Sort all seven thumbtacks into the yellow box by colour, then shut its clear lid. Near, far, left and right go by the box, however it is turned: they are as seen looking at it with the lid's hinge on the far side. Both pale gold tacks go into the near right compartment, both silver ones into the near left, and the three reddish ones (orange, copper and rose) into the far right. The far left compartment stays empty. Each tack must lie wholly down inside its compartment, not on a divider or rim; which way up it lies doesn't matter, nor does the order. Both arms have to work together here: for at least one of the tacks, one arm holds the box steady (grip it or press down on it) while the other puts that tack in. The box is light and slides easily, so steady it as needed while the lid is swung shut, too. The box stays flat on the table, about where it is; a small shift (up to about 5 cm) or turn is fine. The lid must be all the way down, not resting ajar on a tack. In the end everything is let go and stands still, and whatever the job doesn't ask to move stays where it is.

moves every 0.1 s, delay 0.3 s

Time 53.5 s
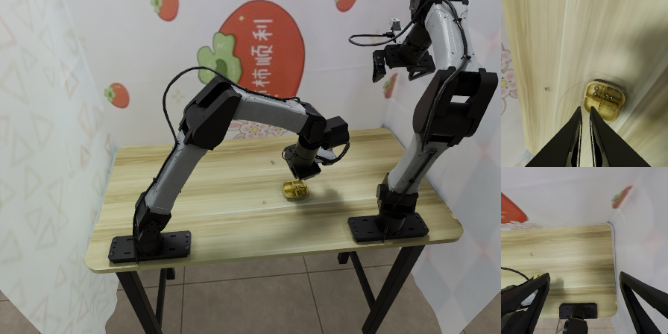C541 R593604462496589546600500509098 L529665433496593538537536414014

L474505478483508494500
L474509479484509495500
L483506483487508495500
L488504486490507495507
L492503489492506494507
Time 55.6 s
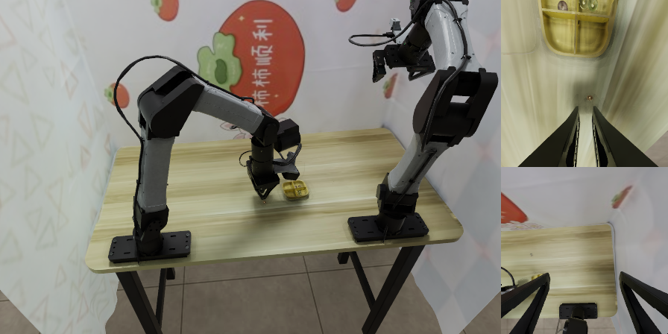C541 R593604462496589546600500509098 L505673420502600503528503404020

L504500499
L503499500
L503498500
L502498501
L502498501
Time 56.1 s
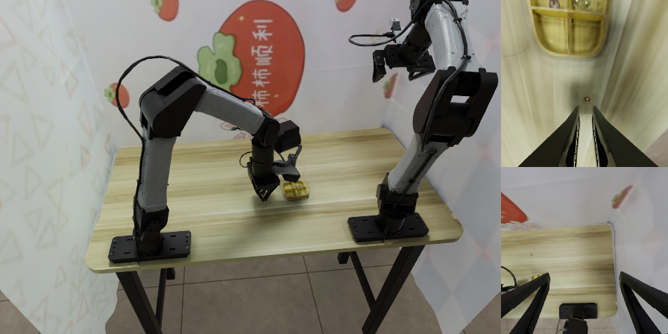C541 R593604462496589546600500509098 L505674419502600501527500404020

L502498501
L502499501
hold
hold
hold
hold
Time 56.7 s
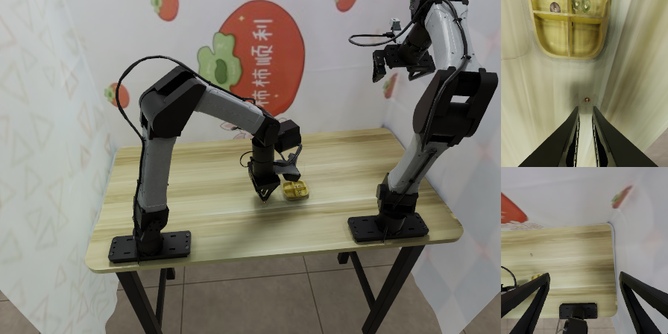C541 R593604462496589546600500509098 L506673419503600501527500404020

L503505501500500501500
L507510501499501502500
L506509501
L503505499
hold
L501499499
hold
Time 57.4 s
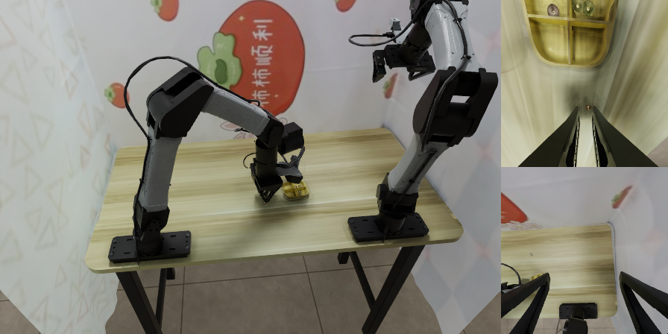C541 R593604462496589546600500509098 L507676420501600500527500404020

L501499498
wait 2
L498504499499500501500
L497509498499500503500
L496511498498500504500
L496511498498500504500
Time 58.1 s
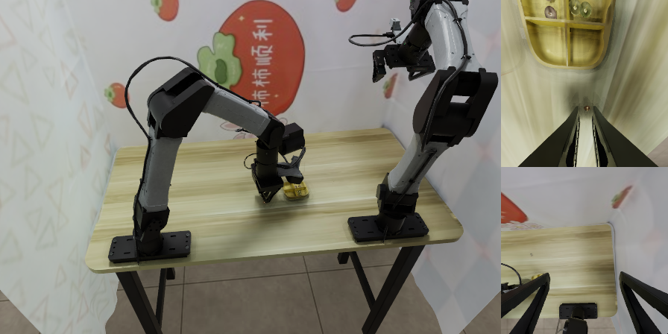C541 R593604462496589546600500509098 L508676420501600500526500403020

L497506499499500502479
L498502500500500501479
L498502499500500501492
L498502499500500501492
L498502499500500501492
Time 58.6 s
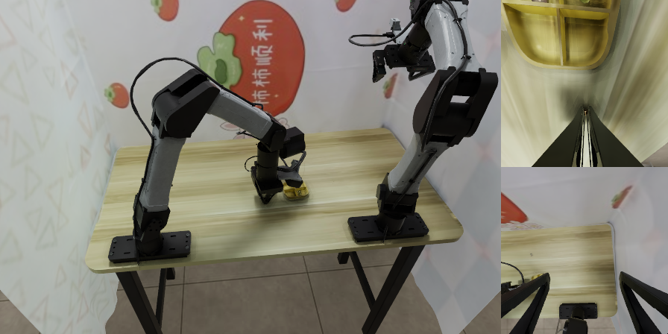C541 R593604462496589546600500509098 L507679419498600499526499403008

L500494501501500498492
L503485503503500496492
L505477504504500493492
L507469505505500491492
L516464511511498494492
L524464516515496498492
L532473521519494502492
L532485526520492505492
L520499524516492507492
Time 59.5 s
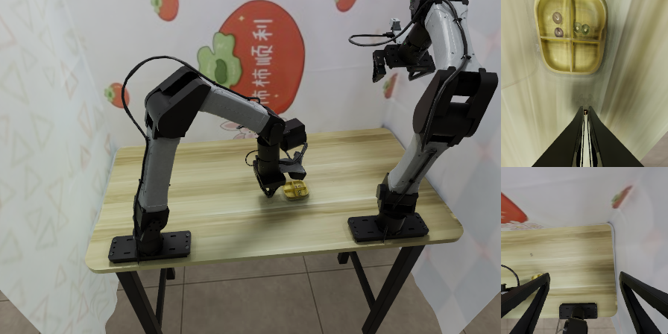C541 R593604462496589546600500509098 L511671421505600504525503403008

L515503524516491508492
L515500523516492507492
L518498522516492505492
L512498518513493505492
L506502515511494504492
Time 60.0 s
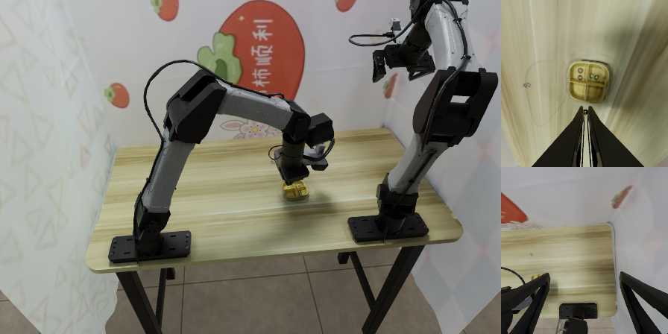C541 R593604462496589546600500509098 L525667428502597524529522407008

L503505513509495503492
L501508511507496504492
L502507510506496503492
L502506509506497502492
L500505506505497502492
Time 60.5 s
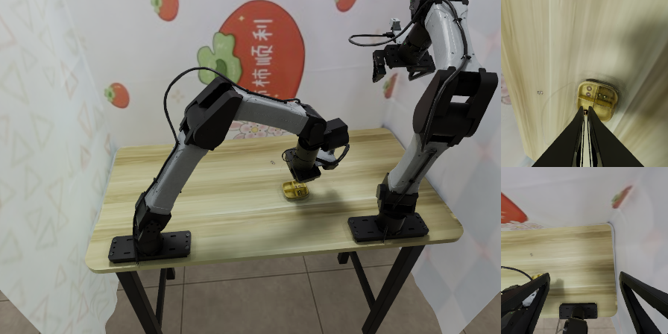C541 R593604462496589546600500509098 L531668432497594535532534412008

L499506505504498503492
L498506505503498503492
L498504505503498502492
L498502505503498501492
L498500505503498501492
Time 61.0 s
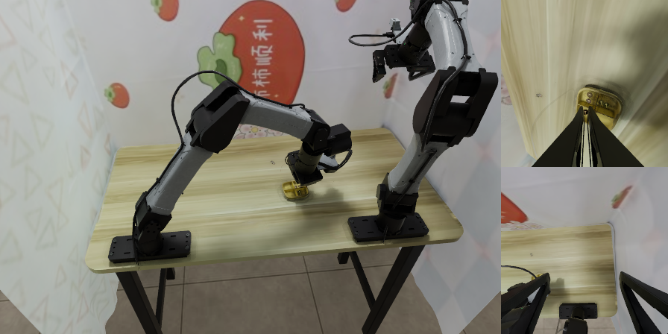C541 R593604462496589546600500509098 L532671433494593537532537413008

L498500505503498501492
L498500504503498501492
L498500505503498501492
L498500504503498501492
L499500503
hold
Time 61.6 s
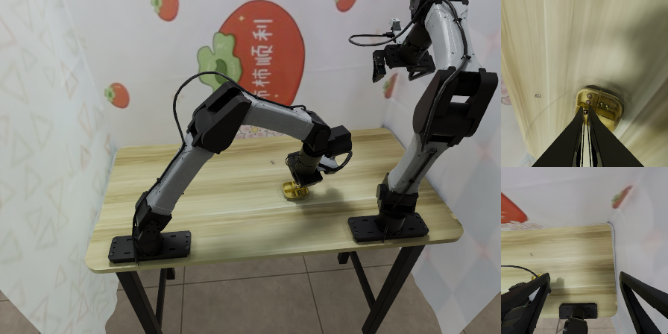C541 R593604462496589546600500509098 L532672433493592537532538413008

hold
hold
hold
hold
L503501497
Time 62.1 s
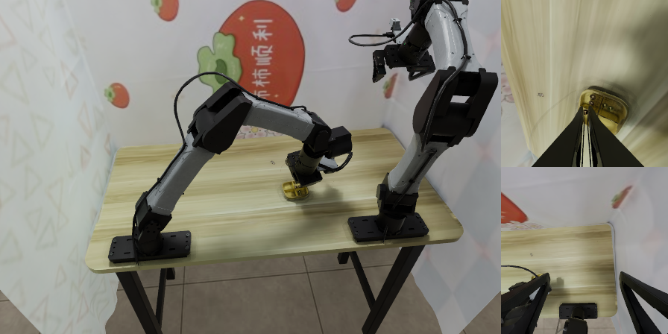C541 R593604462496589546600500509098 L531672434492591540533540415008

L507502495499502500492
L505504495
L502505496
L499504498
L499503499
L499503499
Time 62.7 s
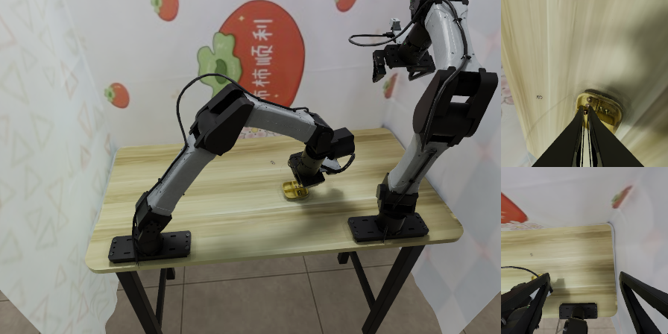C541 R593604462496589546600500509098 L533672433492591540533540414008

L499503499
L499503499499501501514
L499503499499500501506
L499502499
hold
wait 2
